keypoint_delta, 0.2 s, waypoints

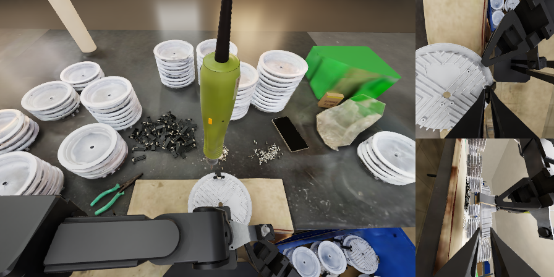R 103 471 7, -70 -18 69, 5 -98 -21, 19. L 45 439 4, 26 97 1, 5 -1 -100, 10. Camera 539, 1 84 54, 100 -1 0

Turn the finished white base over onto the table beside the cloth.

R501500501501486496499522504 L500500500500500510501499491
